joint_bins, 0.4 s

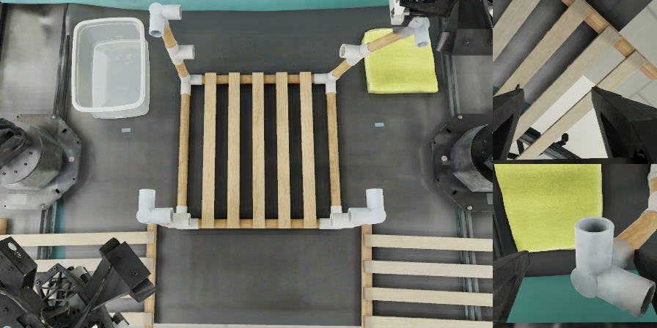R joints -46 -17 23 0 83 -136, 193 -282 213, 0 1 -100, 0 100 1, 78. L joints -49 1 16 0 75 -91, -264 244 165, 1 1 -100, -75 -66 -1, 49. Camera -163 -1 811, 20 2 -98, 1 -100 -2

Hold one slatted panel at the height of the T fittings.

130 130 126 128 128 130 255 105 131 144 129 110 144 147
